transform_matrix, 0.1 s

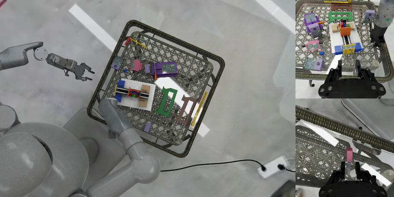R 324 -32 20, -8 -8 -99, -67 75 -1, 22. L 380 197 186, 37 -79 -49, -91 -42 0, 30. Camera 414 -191 1491, 7 7 -99, 71 -70 0
right matrix: -0.741 -0.667 -0.084 0.324 -0.662 0.745 -0.082 -0.032 0.117 -0.005 -0.993 0.020; gripper: 0.022
left matrix: 0.201 -0.908 0.368 0.380 -0.443 -0.419 -0.792 0.197 0.873 -0.004 -0.487 0.186; gripper: 0.030

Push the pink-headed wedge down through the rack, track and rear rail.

right matrix: -0.741 -0.666 -0.081 0.325 -0.661 0.746 -0.085 -0.034 0.117 -0.009 -0.993 0.015; gripper: 0.021
left matrix: 0.201 -0.908 0.368 0.380 -0.443 -0.419 -0.792 0.197 0.874 -0.004 -0.487 0.186
